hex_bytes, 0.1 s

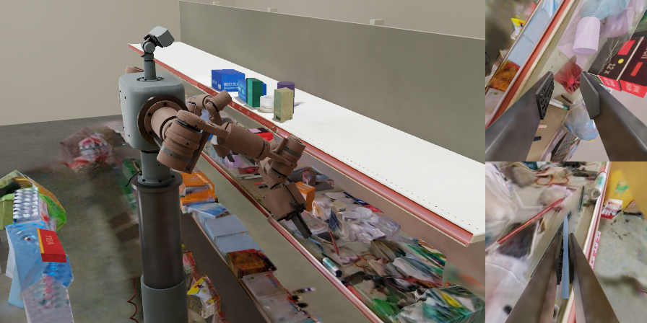R 222 824 1527, 52 65 -56, -74 1 -68, 5. L -43 757 2144, 27 82 51, 39 -58 72, 35. Camera 852, 0 34 94, 100 0 0

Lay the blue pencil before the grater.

8298087DC871803797FFF800800800800800800926
